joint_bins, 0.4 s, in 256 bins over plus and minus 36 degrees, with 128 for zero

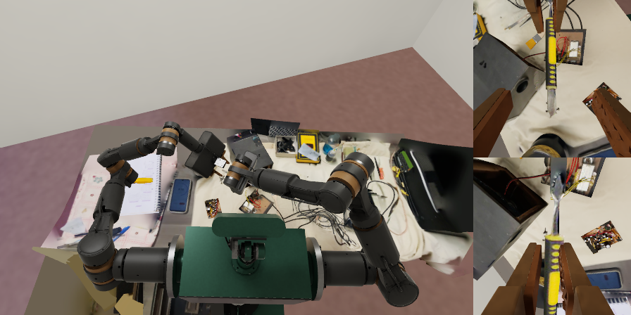R joints 50 120 131 78 154 -49 -1, 342 -3 250, 24 -4 -97, -88 41 -24, 10. L joints -154 -80 149 -116 -75 90 26, 366 78 296, -5 -55 -84, -86 45 -25, 47. Camera -130 32 1237, 50 -1 -87, 2 -100 2

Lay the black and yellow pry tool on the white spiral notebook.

130 131 128 125 131 127 133 0 128 128 128 128 128 128 128 168
